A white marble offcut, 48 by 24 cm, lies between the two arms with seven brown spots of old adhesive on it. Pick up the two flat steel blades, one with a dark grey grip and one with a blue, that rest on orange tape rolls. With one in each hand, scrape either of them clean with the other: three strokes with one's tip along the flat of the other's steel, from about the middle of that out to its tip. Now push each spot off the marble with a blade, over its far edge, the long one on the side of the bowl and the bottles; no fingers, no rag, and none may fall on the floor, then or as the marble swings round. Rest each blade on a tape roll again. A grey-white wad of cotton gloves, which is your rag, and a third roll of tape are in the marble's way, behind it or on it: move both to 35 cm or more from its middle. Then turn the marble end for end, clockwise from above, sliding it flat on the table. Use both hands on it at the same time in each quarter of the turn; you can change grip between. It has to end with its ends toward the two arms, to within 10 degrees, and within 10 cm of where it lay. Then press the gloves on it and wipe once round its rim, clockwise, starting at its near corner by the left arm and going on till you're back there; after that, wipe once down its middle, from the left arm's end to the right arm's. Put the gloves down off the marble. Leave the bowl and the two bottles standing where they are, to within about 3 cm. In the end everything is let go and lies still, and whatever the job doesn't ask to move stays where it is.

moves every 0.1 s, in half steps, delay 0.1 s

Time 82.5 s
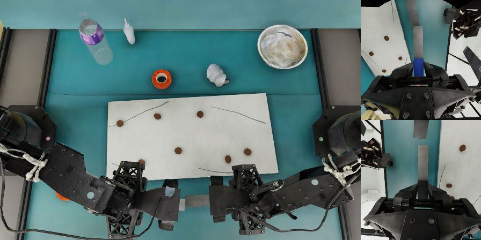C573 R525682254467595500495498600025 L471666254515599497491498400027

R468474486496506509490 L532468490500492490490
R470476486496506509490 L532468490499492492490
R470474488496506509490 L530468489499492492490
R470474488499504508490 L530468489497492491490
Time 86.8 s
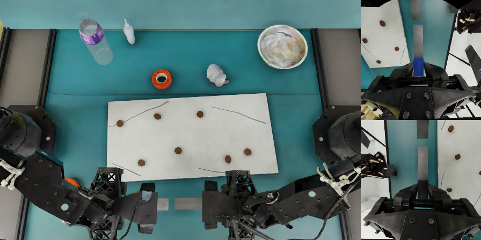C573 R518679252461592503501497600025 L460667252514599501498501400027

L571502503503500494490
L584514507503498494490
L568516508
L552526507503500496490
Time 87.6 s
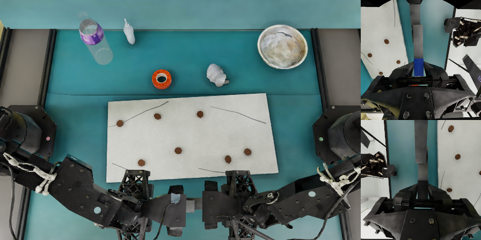C573 R518679252461592503501497600025 L476669251521598501497501400027

L478526508
L472520507503498505490
L471510505501498504490
R498496498 L465512504503500507490
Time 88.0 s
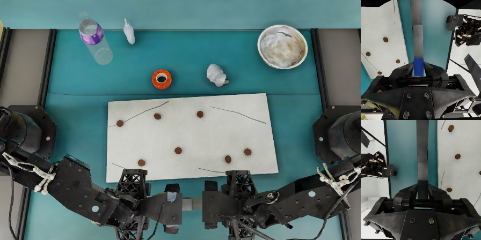C573 R518679252461592503501496600025 L473671252521598502498502400027

L465512504503500507490
L465510504501500506490
L463510503501500508490
L463510503501500508490
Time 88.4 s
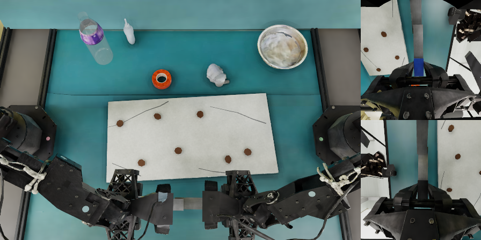C573 R518679252461592503501496600025 L468671252519598501498502400027

L463512503503500509490
L465512504503500507490
L463512503503500507490
L467498504503500507490
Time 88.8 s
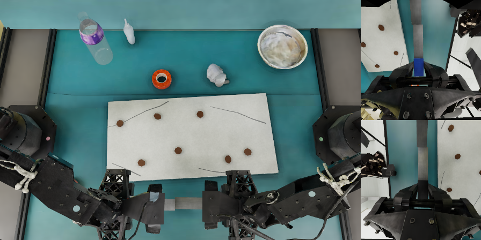C573 R518679252462592504501496600025 L463672252516599501498502400027

L471484505503500507490
L493478505502500502490
L518478503
L551492501501500496490
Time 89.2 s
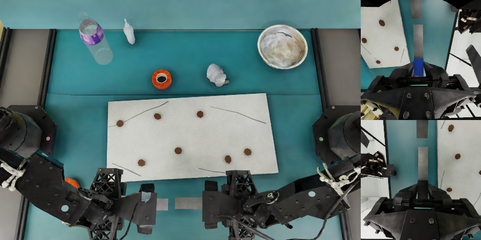C573 R518679252462592504501496600025 L460668252515599502498502400027

L574506505501498494490
L563516509
L561524509503498496490
L566530506503500496490
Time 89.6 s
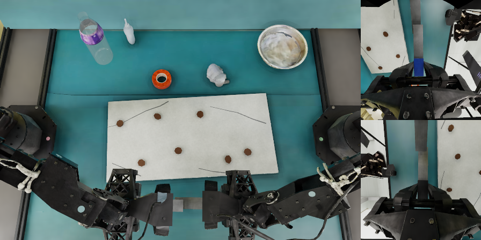C573 R518679252462592504501496600025 L470667251519598501498501400027

L544534506
L517538509
L497528508
L484526509
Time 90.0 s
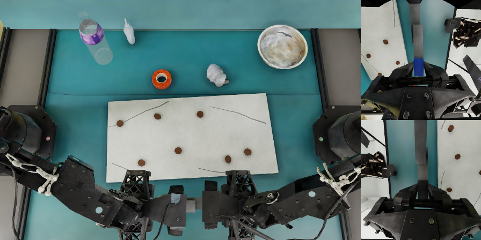C573 R518679252462592504501496600025 L476671251521598501498501400027

L474522510503498505490
L468518506503498505490
L467514504503500507490
L465512502503500507490
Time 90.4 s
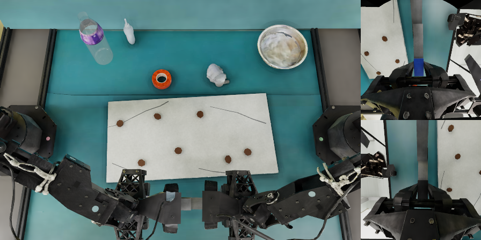C573 R518679252462592504501497600025 L473673252520598502499502400027

L463510503501500506490
L463512503501500506490
L465510504501500506490
L467510504503500507490
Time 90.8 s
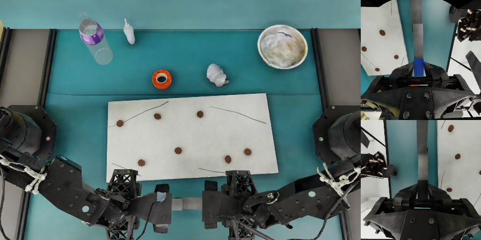C573 R518679252462592504501497600025 L467673252518598502498502400027

L463510503503500509490
L463512503501500508490
L465504504501500506490
L467500504503500507490
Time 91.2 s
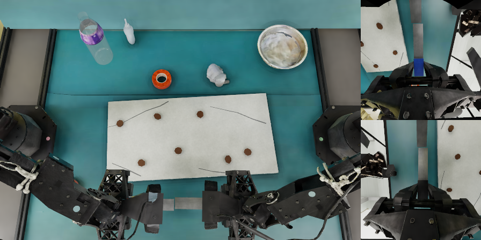C573 R518679252461592504501496600025 L462673252516599501498502400027

L475500504503500507490
L483498505
L487496506
L489492504
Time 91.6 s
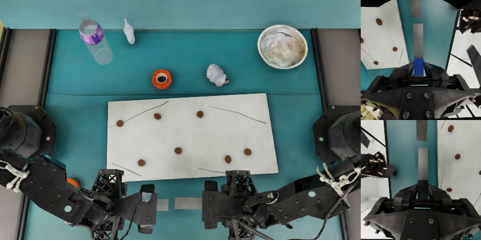C573 R518679252461592504501497600025 L459671252514599502498502400027

L489492504
L491490503
L494488501
L498492500
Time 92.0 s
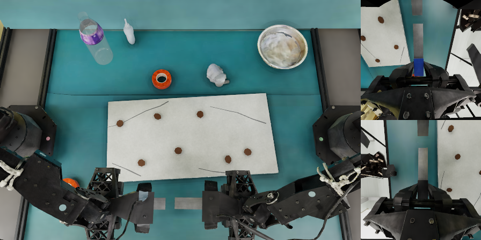C573 R518679252461592504501497600025 L458669252513599502498502400027

hold
hold
hold
hold
hold
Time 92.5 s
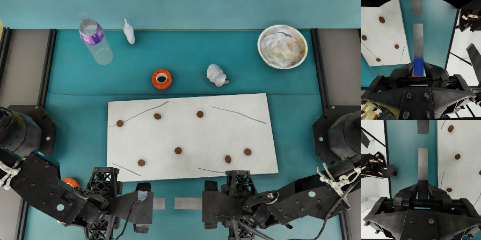C573 R518679252461592504501497600025 L458668252513599502498502400027

hold
L500504500
L498506502
L500504500
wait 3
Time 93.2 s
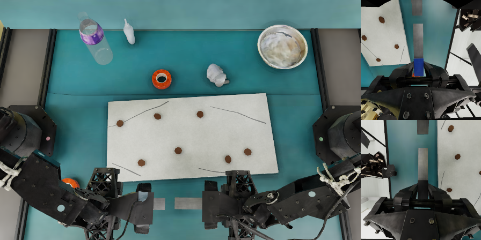C573 R518679252461592503501497600025 L458668252513599502498503400027

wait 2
R499502508495510495490 L497504506498486502490
R497500516491522492490 L496506511494472501490
R491498525487534492490 L495510517493462503490
R488500530486540489490 L494512523493456505490
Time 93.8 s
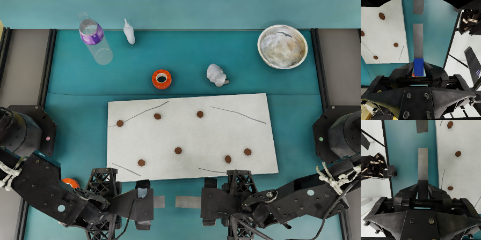C573 R518679252464593503508500600025 L457669252512599502508501400027

R488502532486542489490 L493512529493454505490
R490504533486542487490 L491512529493454505490
R490504531488542488490 L491514529493454505490
R490502531488542488490 L493510529493454505490
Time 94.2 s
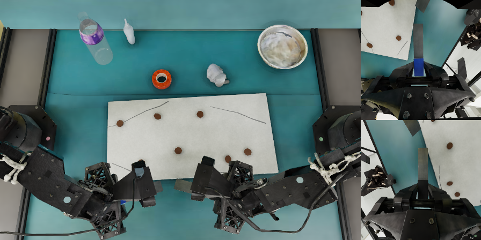C573 R517678257470596502532507594025 L457671255509600501534498406027

R490502531488542488490 L491510527493454505490
R490502533488542490490 L491510527493454505490
R490504533490544488490 L489510528493454505490
R490502531490544488490 L489510528495452505490
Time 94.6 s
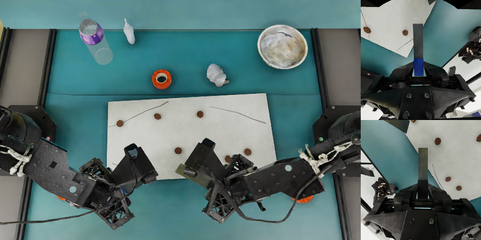C573 R516678261477597502555511583025 L456672258507600500559496420027

R490502531492542488490 L491510529495452505490
R490502533492542488490 L489510526495454507490
R490502531494542487490 L491510527495454507490
R490502533494544487490 L489510528495452507490
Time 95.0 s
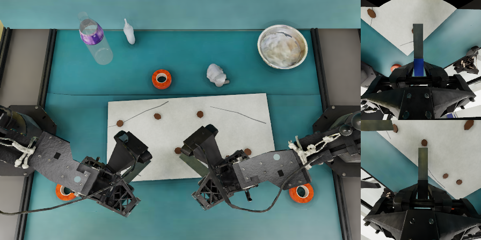C573 R514678266484599501575511565025 L455674261504600498580496440027

R492502531494544487490 L487512528497452508490
R492500533494542487490 L487512528497454508490
R492502533496542487490 L487512528497454508490
R492502533496544487490 L487510526497454508490
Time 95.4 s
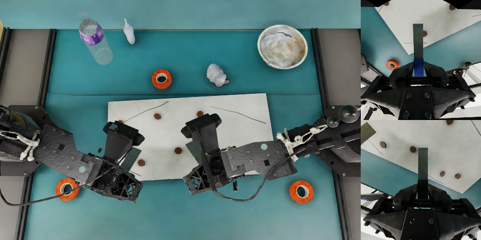C573 R513678270492600501590507543025 L454675265501600497594498465027

R492504531498544487490 L487512528499452508490
R492502533498542487490 L487516528499452508490
R494514533498538487490 L484528530499460508490
R494524533500532490490 L489536528499468506490
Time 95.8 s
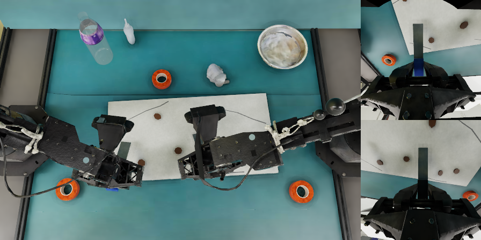C573 R511678275498600501598501518025 L453677268499600496600501492027

R496534534501520494490 L488544534499480506490
R496538532501510496490 L488544534501490504490
R500528536 L487530540501494504490
R505516541 L486516544
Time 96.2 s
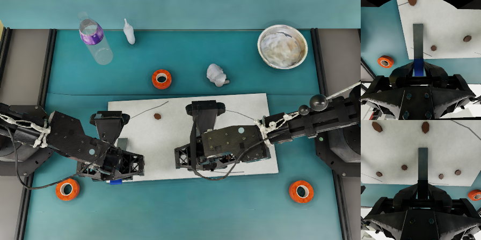C573 R510682279501600501600499508025 L453682272499600495600501503027

R507508550 L485510558
R508506556 L486506567
R506506568 L485504581
R506508578 L484504587
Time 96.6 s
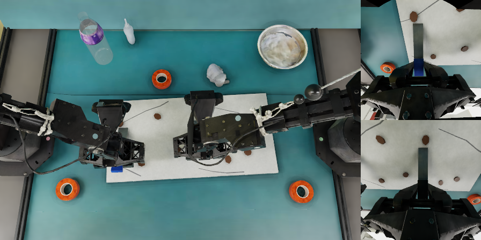C573 R509683286501600501600499507025 L453683281498600495600502502027

R507508560 L485504562
R507508562 L483504562
R506506566 L482504568
R505506552 L484504556
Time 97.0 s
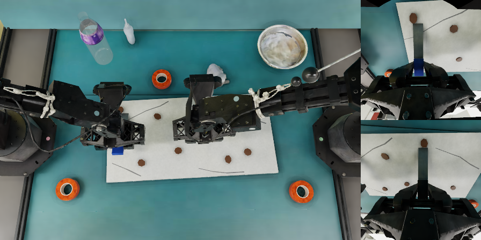C573 R509683297501600501600499507025 L453684292498600495600502502027

R502504547 L483504550
R501502541 L484502544
R499498540 L484502546
R500498543 L484500544
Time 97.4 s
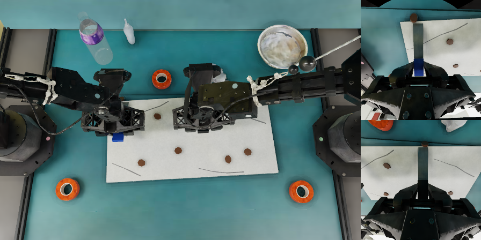C573 R509684304502600501600498507025 L452683301498600495600502503027

R502474533 L484474530
R502448521 L487448518
R509456483 L501456482
R517472450500502502490 L511478449
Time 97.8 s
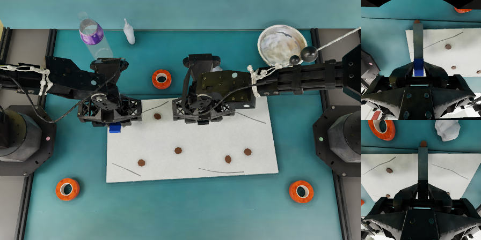C573 R509680308503600501600497506025 L451679305497600495600503504027

R519488440 L513496439
R523498427500502500490 L516498432
R526498423 L517502430
R529498420 L520504424
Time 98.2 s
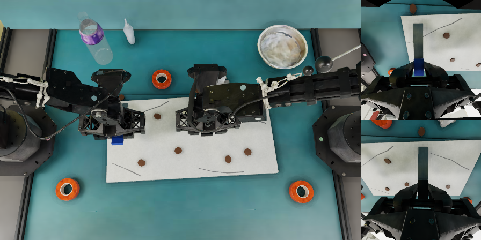C573 R511677298502600501600498504025 L454677294498600495600502504027

R524498443 L510504445
R524498445500502498490 L510504445
R527500438 L515504440
R530502422500504498490 L518504424
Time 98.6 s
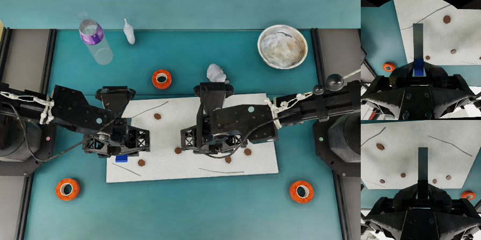C573 R514677286502600501600498503025 L457677284498600495600502504027

R523500441 L510504443
R524500443 L510502445
R527502440500504498490 L515502442
R532502426 L517502426
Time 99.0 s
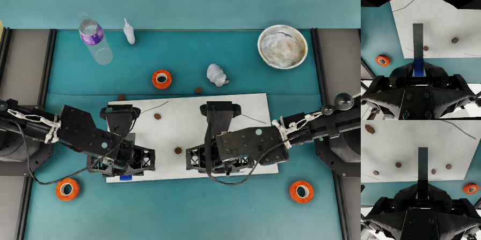C573 R517677275502600501600498501025 L461677272498600496600502504027

R527502442 L512502445
R528500444 L510502445
R527500440500504498490 L515502442
R530500426 L519500426
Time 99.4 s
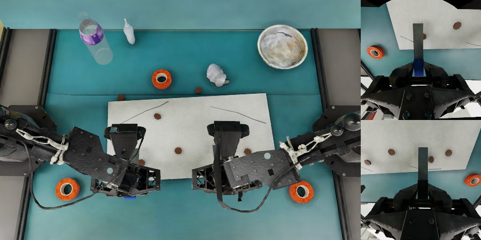C573 R520677263502600501600498500025 L464677261498600496600502504027

R524502443 L510500445
R520502445 L512502447
R519506440500504498490 L517504440
R521508429 L519504430
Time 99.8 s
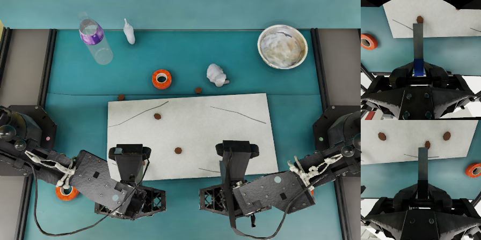C573 R524677253501600501600499499025 L467678250498600496600503504027

R519528453 L510522455
R513546486 L505540485
R504542521 L503534517
R507530540 L498524534
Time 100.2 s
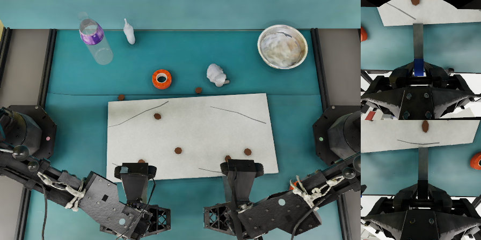C573 R526681244501600500600499499025 L469682242498600496600502502027

R507516550501504496490 L493512548
R507508552 L493506552
R507502564 L492498566
R508504579 L492494578
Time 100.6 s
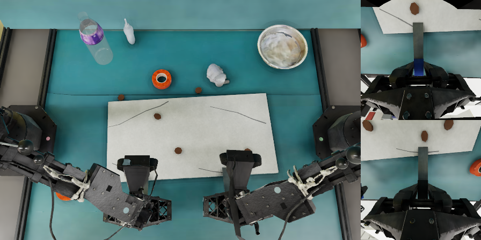C573 R526684251501600500600499499025 L469685248497600496600503502027

R508500589 L492492588
R510504593 L492494592
R510502591 L492492590
R512504590 L490494590
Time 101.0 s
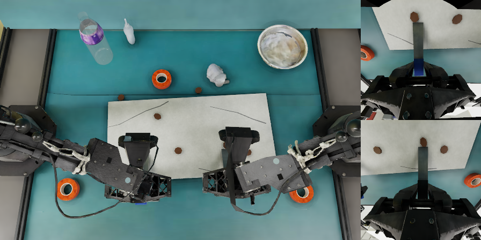C573 R526684265501600500600499499025 L469685262497600496600503502027

R510502591 L488496589
R512504590 L488496589
R512504590 L488496589
R512504590 L486496589
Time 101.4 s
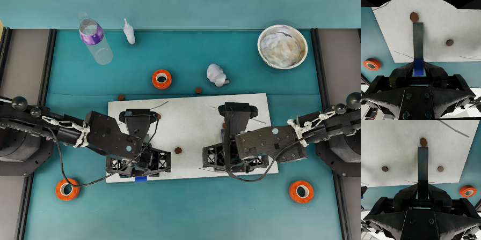C573 R526683279501600500600499499025 L468685276497600496600503502027

R512504590 L486496589
R513504588 L486496587
R515504588 L486498589
R515506586 L485498585
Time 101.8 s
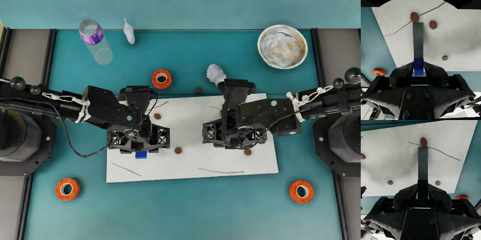C573 R527683294501600500600499499025 L468684290497600495600503502027

R512504559 L485496558
R512504545 L488496545
R511504539 L487496538
R509502540 L486494542
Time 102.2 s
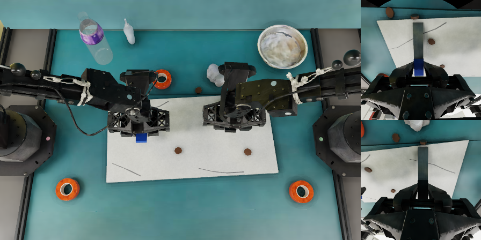C573 R527683304501600500600499498025 L468684300497600495600503503027

R508500544 L486492544
R506474532 L488466530
R505450519 L491442519
R504458509 L496450509
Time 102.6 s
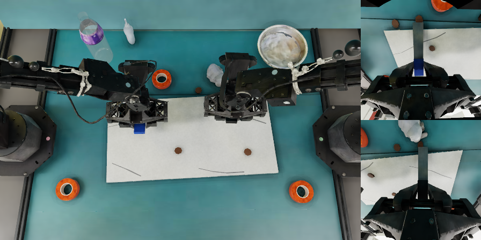C573 R528681309502600500600498498025 L466682305496600495600504503027

R503478507 L498470510
R501494506 L497486508
R503496507 L497490508
R503498507 L497492508
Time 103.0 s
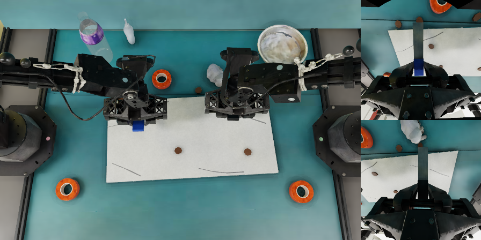C573 R528677310502600500600498498025 L466678305496600495600504503027

R501498504 L497492508
R501498504 L497494508
L497498504
hold
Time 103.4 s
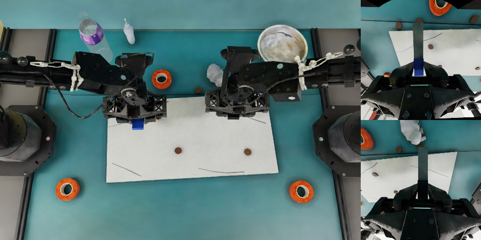C573 R529677310502600500600498498025 L466677306497600495600503504027

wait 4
R497502469 L504502487
R499502439 L511502474
R501502429 L514502468
R504506421501496496490 L518502456
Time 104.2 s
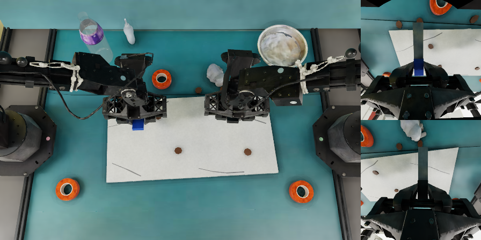C573 R528676306501600500600499497025 L466677305497600495600503504027

R507510416 L523504453498500500490
R508510410499496494490 L525506450
R509510437499496496490 L519506463
R507510436 L519504461496500501490
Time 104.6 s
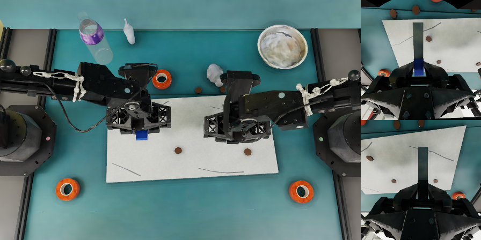C573 R527676292502600500600499498025 L469677298498600495600502504027

R506510430 L524504458
R505510414499498494490 L525506452496500501490
R504510432499496494490 L520504459
R503510436 L520506459
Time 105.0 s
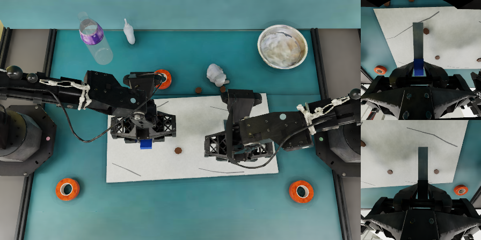C573 R527676281502600500600498498025 L472677292498600493600502504027

R503512429 L520504455496498499490
R503510413 L523506449
R504508432501496496490 L517506460
R506510434499496494490 L520504459
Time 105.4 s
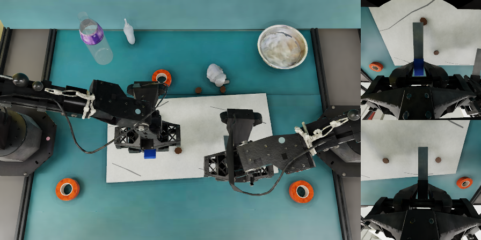C573 R527677269503600500600497499025 L475677286498600491600502504027

R503510429 L522504457496500501490
R503510415 L525504452
R508508434 L515506460
R508512434 L511514472
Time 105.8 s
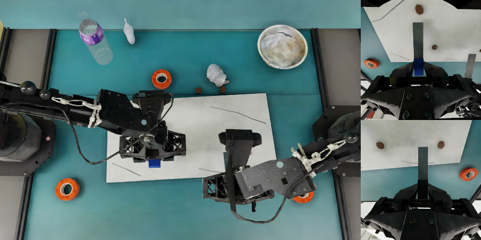C573 R526677258504600499600496499025 L478677281498600490600502504027

R505514430 L509522481
R506514422501498496490 L511526486
R507532448 L510526492
R508550479 L505532495
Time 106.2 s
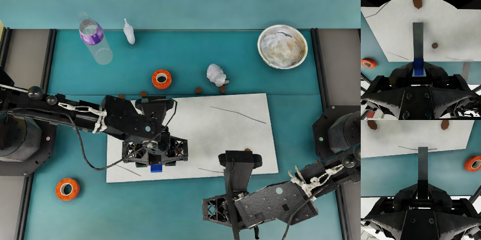C573 R526678247505600499600495500025 L479680279498599490600503504027

R504542511 L504526503
R511530530 L498522510
R511518543 L497514518
R512512545 L496512522
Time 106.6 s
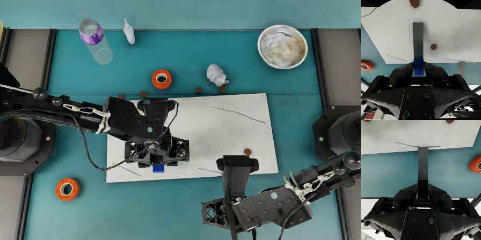C573 R526683247504600499600496501025 L480683279499599490600501503027

R512506559 L496510524
R512504571 L494508523
R512504581 L493508525
R511504585 L494506533
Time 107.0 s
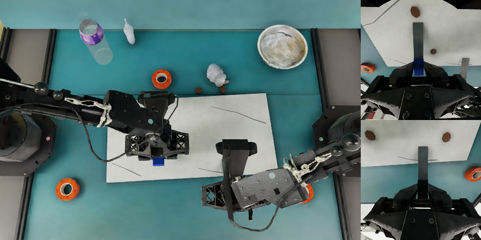C573 R526684256505600499600495501025 L480683283499599490600502504027

R513506586 L495504542
R515506584 L494504546
R515506584 L493504548
R513506584 L494502546
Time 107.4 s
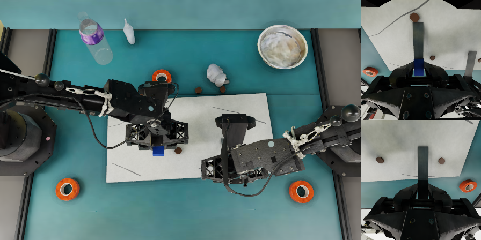C573 R526683272505600499600495501025 L479684291498599490600502503027

R513506584 L494502546
R513508584 L493502548
R514508580 L495500540
R514508580 L496500534
